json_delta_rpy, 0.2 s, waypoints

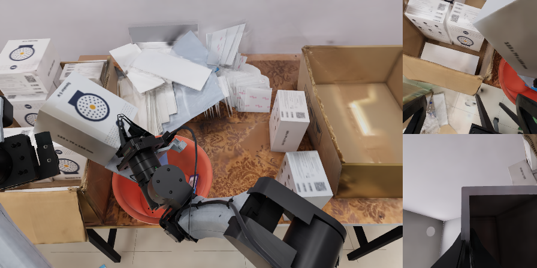R 349 211 291, 81 48 34, 1 57 -82, 5. L 211 342 339, 48 17 -86, 34 -94 0, 98. Camera -9 51 720, 60 -1 -80, -1 -100 0

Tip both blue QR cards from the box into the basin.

{"right": {"position": {"x": -1.1, "y": -3.5, "z": -1.2}, "rotation": {"roll": 6.1, "pitch": -0.6, "yaw": 2.8}, "grip": 0.00}, "left": {"position": {"x": 0.0, "y": -0.2, "z": 0.0}}}
